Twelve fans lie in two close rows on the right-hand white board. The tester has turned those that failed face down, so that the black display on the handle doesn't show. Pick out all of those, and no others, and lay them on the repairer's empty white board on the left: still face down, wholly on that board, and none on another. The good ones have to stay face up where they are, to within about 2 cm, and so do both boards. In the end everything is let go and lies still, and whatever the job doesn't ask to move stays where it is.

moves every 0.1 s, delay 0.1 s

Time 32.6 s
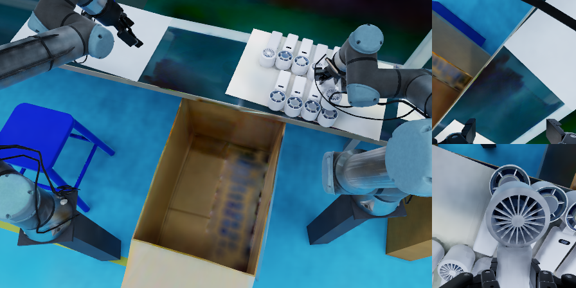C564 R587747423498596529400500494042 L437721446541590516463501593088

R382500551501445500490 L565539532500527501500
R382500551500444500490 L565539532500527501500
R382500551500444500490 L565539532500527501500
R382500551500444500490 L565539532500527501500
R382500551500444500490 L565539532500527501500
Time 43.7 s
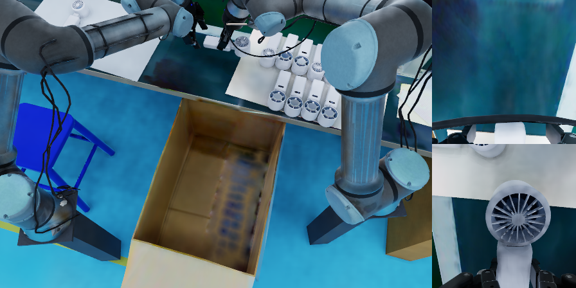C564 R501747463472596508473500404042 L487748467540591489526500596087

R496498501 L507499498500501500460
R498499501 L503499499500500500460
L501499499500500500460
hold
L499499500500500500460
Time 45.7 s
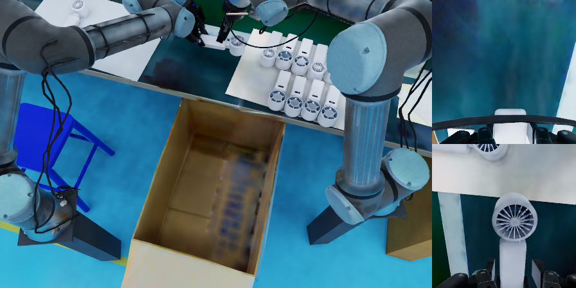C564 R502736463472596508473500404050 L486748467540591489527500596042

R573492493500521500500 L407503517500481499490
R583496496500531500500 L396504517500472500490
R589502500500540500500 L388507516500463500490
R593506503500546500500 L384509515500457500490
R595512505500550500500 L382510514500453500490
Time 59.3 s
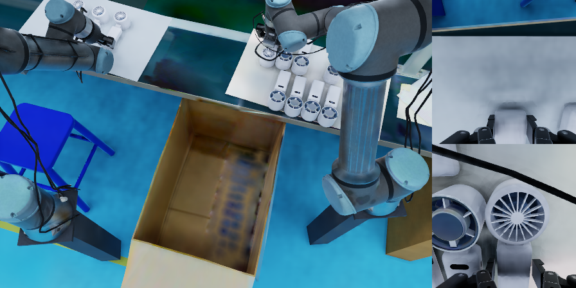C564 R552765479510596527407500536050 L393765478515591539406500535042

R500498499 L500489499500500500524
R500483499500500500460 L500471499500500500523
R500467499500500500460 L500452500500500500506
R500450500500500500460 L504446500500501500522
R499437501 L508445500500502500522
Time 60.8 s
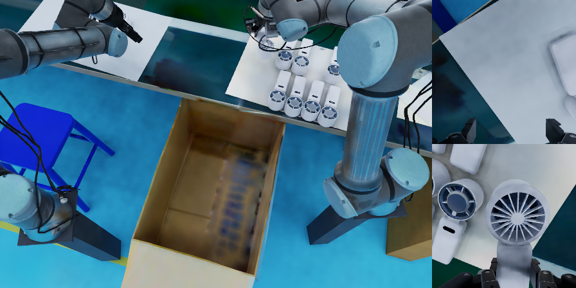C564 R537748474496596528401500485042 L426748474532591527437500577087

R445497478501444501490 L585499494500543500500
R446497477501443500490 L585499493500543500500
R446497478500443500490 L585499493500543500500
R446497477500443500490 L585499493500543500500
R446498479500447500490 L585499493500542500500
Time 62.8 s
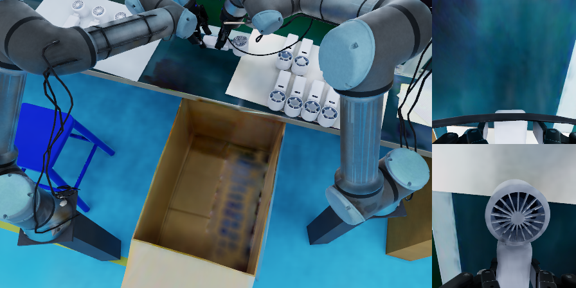C564 R500747463472596507473500404042 L489748466540591489527500596053

L500500500500500500460
L500500500500500500460
L500500500500500500460
R500499499500500500540 L500500500500500500460
R500499499500500500540 L500500500500500500460
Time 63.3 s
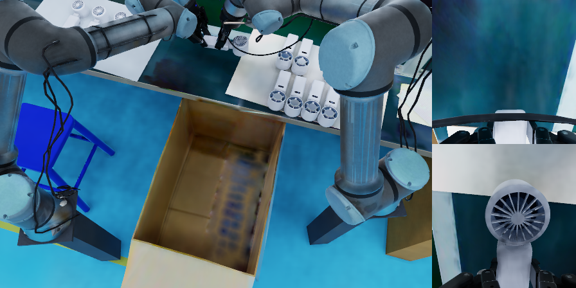C564 R500747463472596507473500404042 L489748466540591489527500596042

R500492499500500500540
R500485499500500500540
R500465499500500500538 L497500500
R500446500501500500524 L495500501
R505437497501500500509 L483500504500499500490
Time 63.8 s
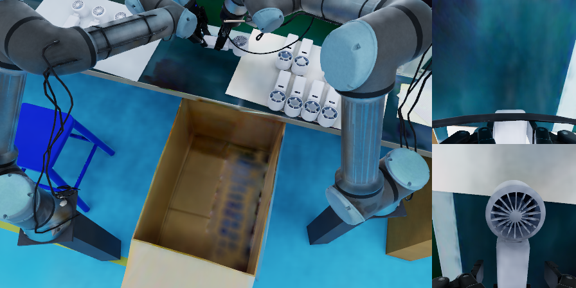C564 R500743463472596507473499404079 L489748466540591489527500596042

R510434494501500500505 L471500506
R523447485 L454500507500491500490
R533461479 L441500508500485500490
R542475473 L431503506500472500490
R547487468 L423507504500462500490
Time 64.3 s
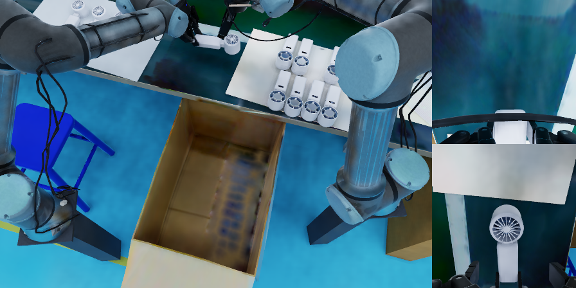C564 R504726460472596508473500404087 L480749468541591491521500598042

R542494471 L419509501500453500490
R536498475 L417511499500448499490
R525499483 L416512498501445499490
R516500490 L415513497501443499490
R508500495 L414513497501442499490
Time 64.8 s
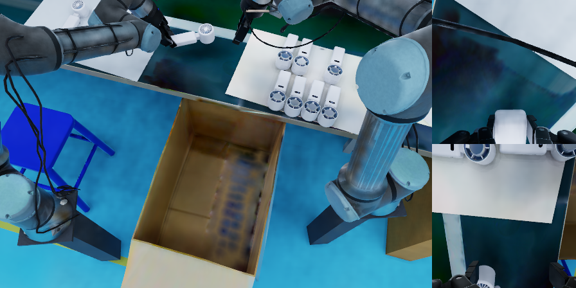C564 R515724451472596508473500404087 L456752470540591510474500597042

R504500497 L414513497501442499490
R502500499 L415511497501442499490
L415509497501443500490
L424508497500449500490
L433507497500455500490
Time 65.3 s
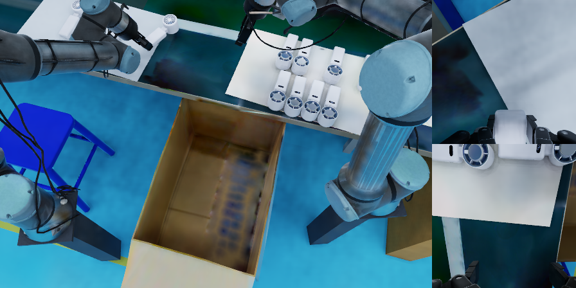C564 R517724450472596508473500404087 L431756470527591532424500565042

L451512498501467499490
L466516498501478499490
L480520499501487500490
L489522499500493500490
L494521499500496500490
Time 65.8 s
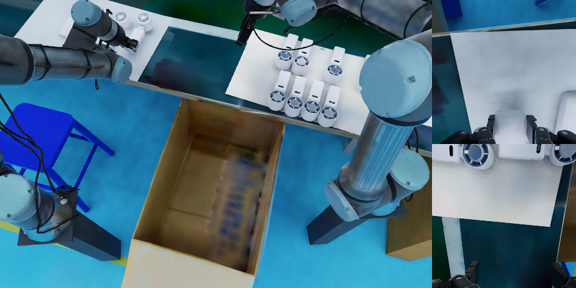C564 R517724450472596508473500404087 L417760470516591539407500537042

L496518499
L498513499
L498509500
L498506500
L499504500
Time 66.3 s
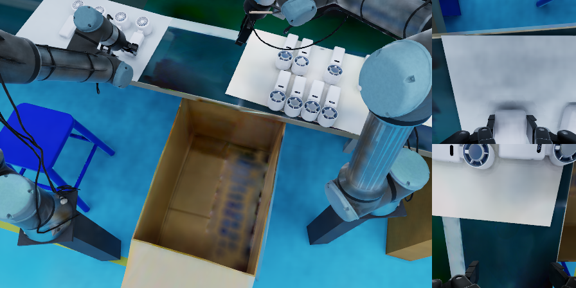C564 R517724451472596508473500404087 L416765470515591539406500535042

L499502500500500500525
L499501499500500500525
L499496499500500500525
L499491499500500500525
L499471500500500500523
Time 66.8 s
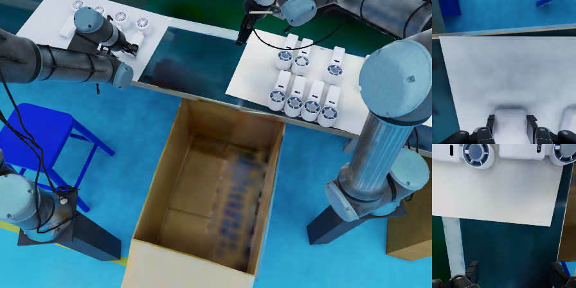C564 R517724451472596508473500404087 L416765470515591539406500535051

L499452500500500500507
L496432499500500500521
L493416498500500500521
L477408491500500500521
L462403484500500500521
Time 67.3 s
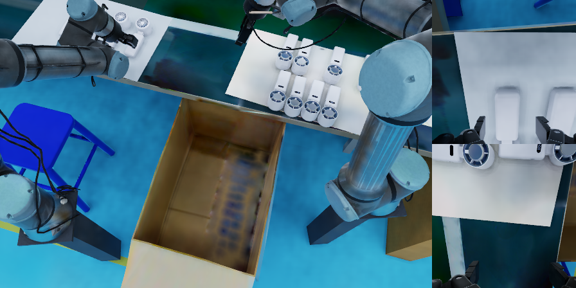C564 R517724451472596508473500404087 L415751469514591539406500535072

L449409479500500500510
L441416475
L450436478
L460453482
L475471488
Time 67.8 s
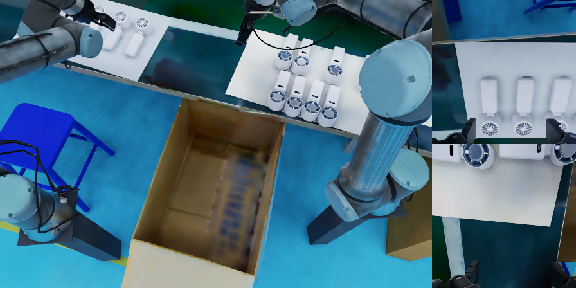C564 R517724451472596508473500404087 L400726464514591539406500534087

L486483493
L493490497
L497494498
L499496499
L500497500
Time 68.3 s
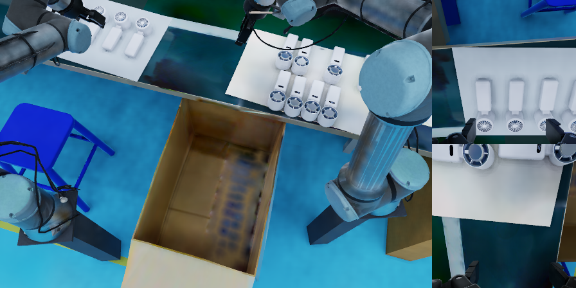C564 R517724450472596508473500404087 L395721462514591539406500534087

L500498500
hold
hold
hold
hold
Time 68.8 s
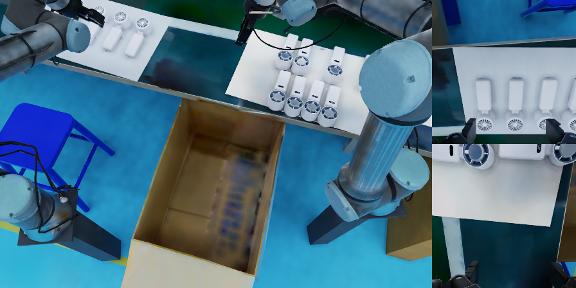C564 R517724450472596508473500404087 L395720462514591539406500535087

hold
hold
hold
hold
hold
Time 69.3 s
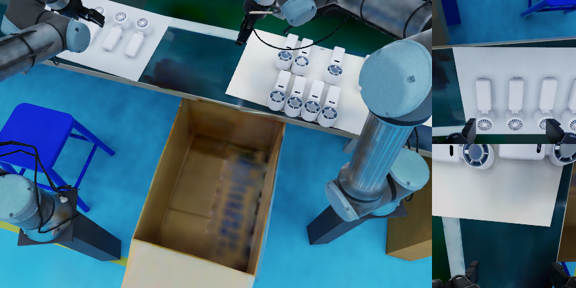C564 R517724450472596508473500404087 L395720462514591539406500535087

hold
hold
hold
hold
hold
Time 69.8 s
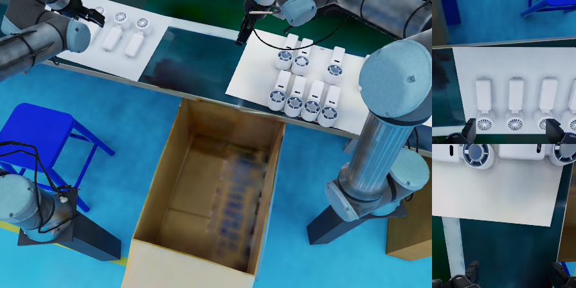C564 R517724450472596508473500404087 L395720462514591539406500535087

done
